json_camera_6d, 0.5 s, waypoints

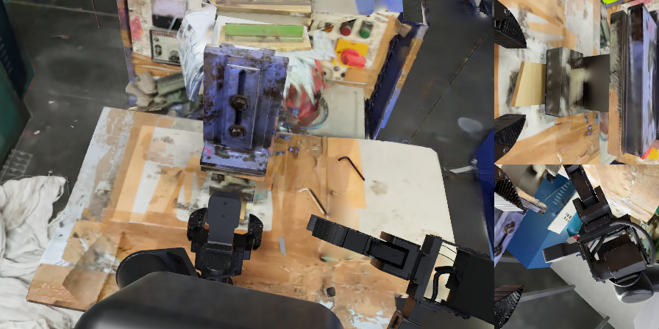R 96 90 738, -94 -35 6, -4 -5 -100, 88. L -37 101 938, 6 -35 94, 99 14 -1, 80. Camera 841, 7 -60 -80
{"right": {"position": [0.096, 0.090, 0.738], "rotation": [-0.350, 0.936, -0.034, -0.045, -0.053, -0.998], "gripper": 0.088}, "left": {"position": [-0.037, 0.101, 0.938], "rotation": [0.125, -0.928, -0.351, 0.990, 0.138, -0.011], "gripper": 0.080}}

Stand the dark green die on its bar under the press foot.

{"right": {"position": [0.096, 0.089, 0.738], "rotation": [-0.350, 0.936, -0.035, -0.045, -0.054, -0.998], "gripper": 0.089}, "left": {"position": [-0.040, 0.117, 0.883], "rotation": [0.128, -0.930, -0.345, 0.990, 0.142, -0.015], "gripper": 0.080}}
